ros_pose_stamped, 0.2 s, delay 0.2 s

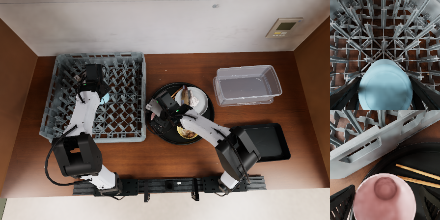R 323 55 87, 25 44 -86, 87 -50 0, 92. L 433 342 154, 41 36 -84, 71 -70 5, 62. Camera 34 29 919, 36 -1 -93, -3 -100 0
right_pose: {position: {x: 0.3227, y: 0.0547, z: 0.0872}, orientation: {x: -0.835, y: -0.483, z: -0.226, w: 0.131}}
right_gripper: {position: 0.0919}
left_pose: {position: {x: 0.4334, y: 0.3418, z: 0.1544}, orientation: {x: -0.881, y: -0.379, z: -0.268, w: 0.087}}
left_gripper: {position: 0.0615}

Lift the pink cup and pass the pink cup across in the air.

right_pose: {position: {x: 0.3198, y: 0.0523, z: 0.0740}, orientation: {x: -0.841, y: -0.481, z: -0.212, w: 0.130}}
right_gripper: {position: 0.0926}
left_pose: {position: {x: 0.4377, y: 0.3419, z: 0.1006}, orientation: {x: -0.889, y: -0.378, z: -0.240, w: 0.090}}
left_gripper: {position: 0.0209}
